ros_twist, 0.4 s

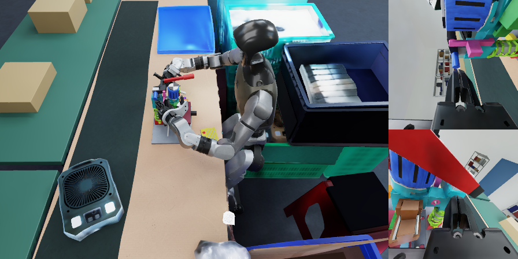R 368 -73 176, 45 89 -10, 80 -35 50, 0. L 369 20 210, 53 -84 -10, -5 8 -100, 0. Camera 260 737 948, -3 -61 -79, -100 5 0

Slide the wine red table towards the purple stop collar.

right_twist: {linear: {x: 0.001, y: -0.009, z: -0.001}, angular: {x: 0.00, y: 0.00, z: 0.00}}
right_gripper: {position: 0.000}
left_twist: {linear: {x: 0.004, y: 0.014, z: -0.001}, angular: {x: 0.00, y: 0.00, z: 0.01}}
left_gripper: {position: 0.000}
